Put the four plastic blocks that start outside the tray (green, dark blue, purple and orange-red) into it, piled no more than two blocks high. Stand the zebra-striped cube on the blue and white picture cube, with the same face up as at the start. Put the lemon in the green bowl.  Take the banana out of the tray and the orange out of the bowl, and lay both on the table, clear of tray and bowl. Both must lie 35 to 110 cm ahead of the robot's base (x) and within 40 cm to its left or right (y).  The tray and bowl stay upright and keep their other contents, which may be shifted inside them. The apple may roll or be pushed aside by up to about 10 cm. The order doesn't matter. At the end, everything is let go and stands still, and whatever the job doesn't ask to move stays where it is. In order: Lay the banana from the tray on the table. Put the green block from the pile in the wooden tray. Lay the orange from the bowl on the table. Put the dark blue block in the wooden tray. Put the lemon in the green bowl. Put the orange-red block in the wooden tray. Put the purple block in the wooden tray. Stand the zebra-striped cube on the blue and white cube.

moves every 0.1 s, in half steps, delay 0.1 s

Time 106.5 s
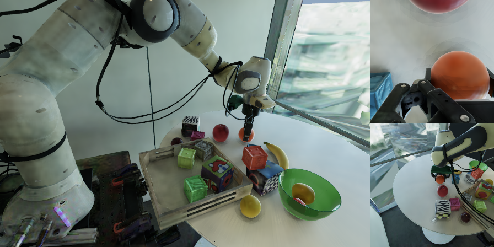C528 R575614429500600500531500595067e476499382

hold
hold
R500500502500500500520
R500500502500500500520
R500500500500500500520
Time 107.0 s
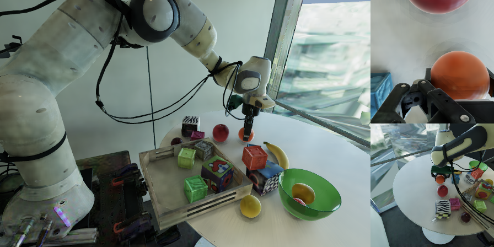C528 R575614429500600500531500595074e476499382

R500500500500500500513
R500484500
R500468500
R498430492500500502491
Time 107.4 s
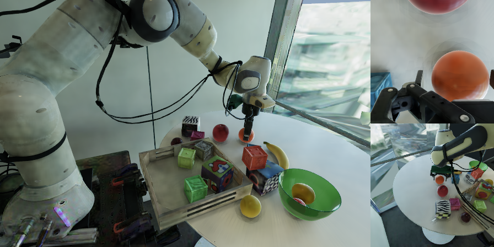C528 R575613429501600500531500595087e475497381

R498398480498500502491
R495396450498500502493
R495406421
R491456381498498502500
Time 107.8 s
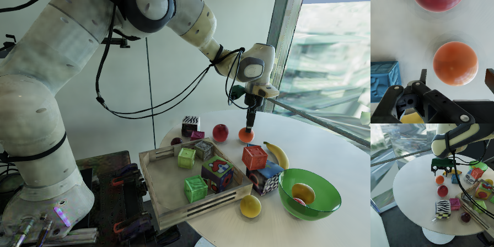C528 R576599426501600500531500595077e473491378

R486498352
R484528352
R489540365
R491534402
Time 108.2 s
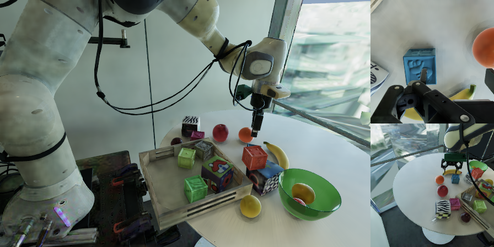C528 R574599405498600499531502595077e471484372

R495524431501496496500
R499510465503496495500
R503502485503496495500
R507496496503498495500
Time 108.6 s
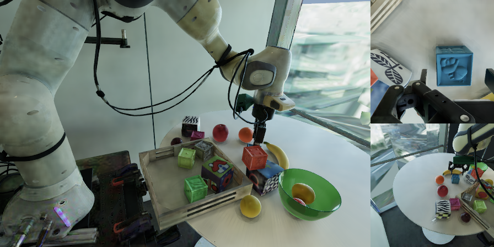C528 R572602397498600499530502595077e471482369

R510496500
R510498500
R510500500
R508500500
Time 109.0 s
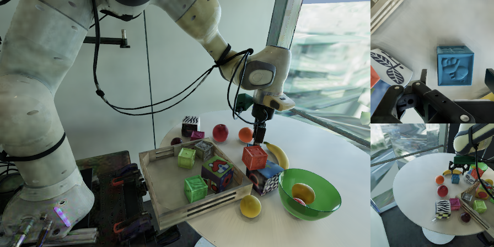C528 R573602397499600499530501595077e470482369

R506500501
R504500501
hold
hold
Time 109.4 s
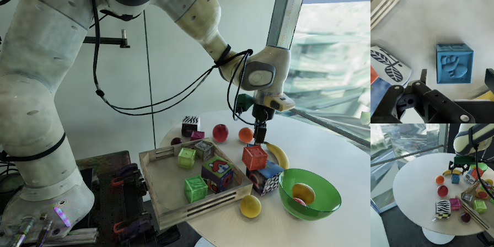C528 R573602397500600499529501596077e470482369

hold
hold
hold
hold
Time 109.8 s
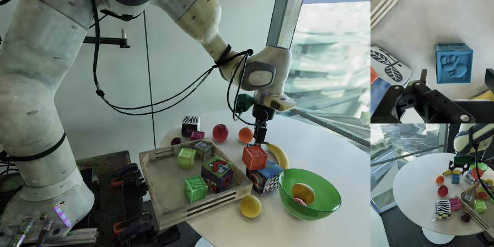C528 R574602397500600500530500595077e471482369

hold
R502516500500498500492
R502532500500496500492
R502548500500496500495
R504562501
R505564503
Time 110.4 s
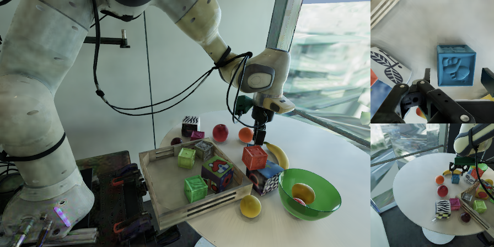C528 R573605396500600500528500596069e471483369

R508562507
R508550509
R508540509
R508528509
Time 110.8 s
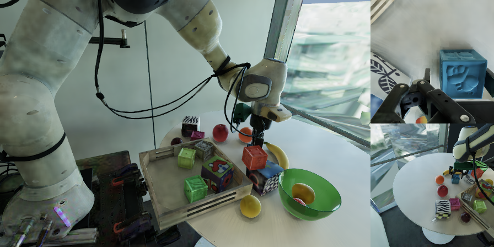C528 R573612396500600499528501596069e473485370

R510518508
R510514510
R510512510
R508512510500498500460
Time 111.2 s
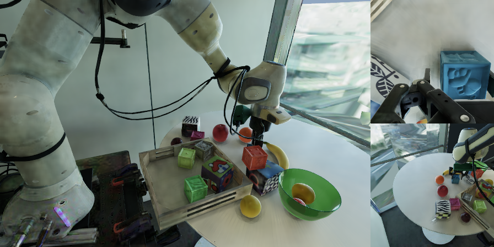C528 R573613396500600499528501596067e474486371

R508512510500498500460
R510512508500498500460
R509510504500500500460
R509512502500500500460
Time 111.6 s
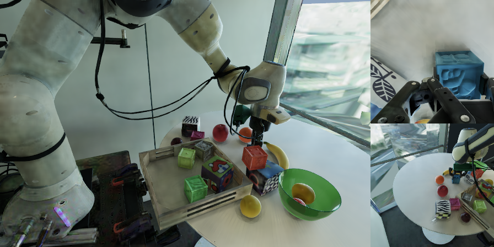C528 R573613396500600500528500596049e474486370

R507512503500500500460
R507512503498498500460
R507512503
R507512503
R507512503
R507512503
R507512503
R507512503
R507512503
R507512503
R507492503
R507474503
R487436495498494500490
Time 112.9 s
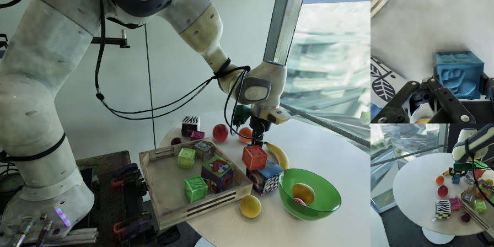C528 R574613397500600500528499596049e473485370

R462398486498490500490
R413376466497480503490
R366364449497472505490
R322378432497464505490
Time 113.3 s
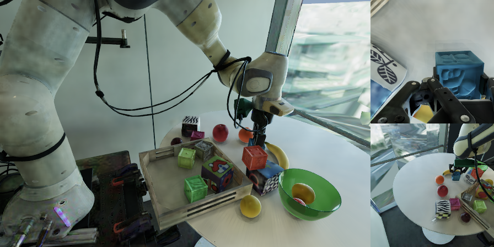C528 R571602396502600501520499598049e468479366

R293396424497460505490
R280416419497456505490
R276428419498452502490
R280434421500450500490
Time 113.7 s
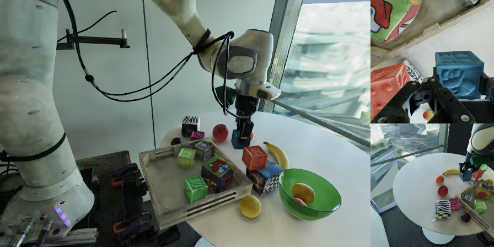C528 R548589387499600499499501600049e450464355

R283438422502450500490
R285448424504452499490
R285458426505454497490
R299492431505462497490
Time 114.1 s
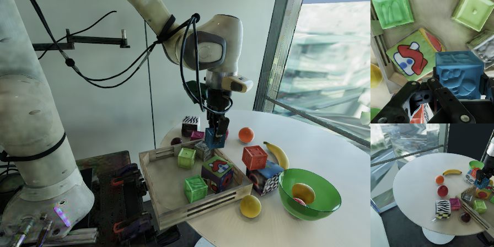C528 R522583377499600498475502597049e429456340

R314520436505468497490
R358562451505476497490
R398594465505482497490
R438604479503490497490
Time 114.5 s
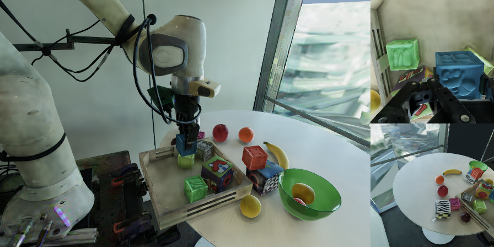C528 R501588370500600499463501593049e416455329

R464604485502494500490
R483588489
R494578491
R495562495
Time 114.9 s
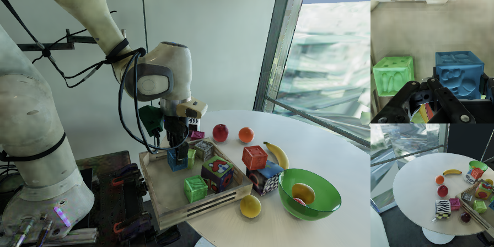C528 R497601368501600500460500592049e421455333

R494552499
R492540500
R492532502
R494524501
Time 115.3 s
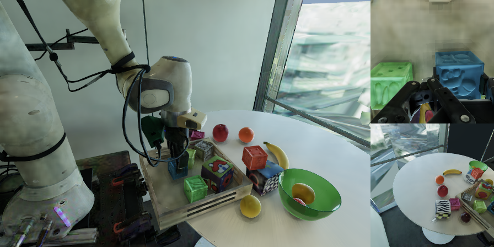C528 R497608368500600499460501592049e428455338

R494518501
R494512501
R496506501
R496502501
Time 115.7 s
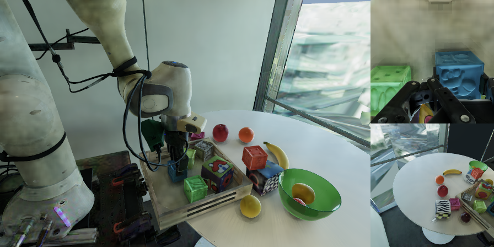C528 R497610368500600499460501592049e431455340

R496500501
R496500501
R496500501
R496500501
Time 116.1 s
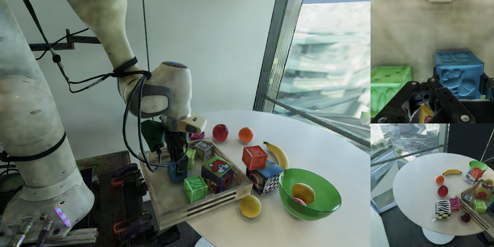C528 R497610368500600500460500592049e431455340

R496500501
R496500501
hold
hold
